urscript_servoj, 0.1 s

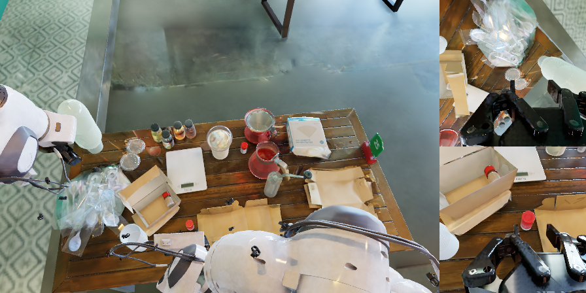R joints 68 16 0 -142 -89 139 -34, 289 110 68, 72 -1 -69, -1 -100 1, 50. L joints -44 -34 53 -136 34 125 36, 483 419 322, 24 6 -97, 72 66 22, 58. Camera 44 9 1053, 50 -2 -87, -7 -100 -2
servoj([1.1796, 0.2721, -0.0046, -2.4847, -1.5538, 2.4197, -0.5989]) # right
rq_move(110) # right
servoj([-0.7704, -0.5848, 0.9337, -2.3795, 0.5993, 2.1811, 0.6314]) # left
rq_move(86) # left

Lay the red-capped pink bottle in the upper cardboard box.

servoj([1.1715, 0.2991, -0.0156, -2.4657, -1.5877, 2.4327, -0.5708]) # right
rq_move(111) # right
rq_move(87) # left
